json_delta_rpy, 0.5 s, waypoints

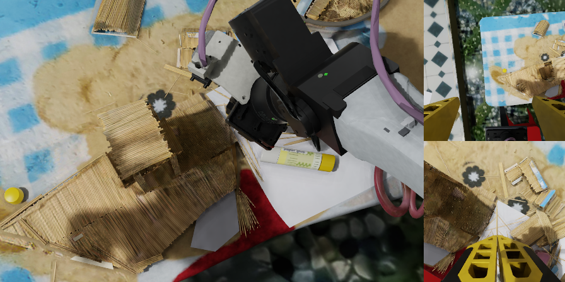R 341 -91 67, 29 25 -92, 67 -75 0, 0. L 277 274 305, 45 -1 -89, -2 -100 0, 94. Camera 163 4 756, 21 -6 -98, -30 -95 0

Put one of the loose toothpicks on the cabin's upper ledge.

{"right": {"position": {"x": -3.8, "y": 30.1, "z": 30.9}, "rotation": {"roll": 4.0, "pitch": -2.4, "yaw": 48.7}}}
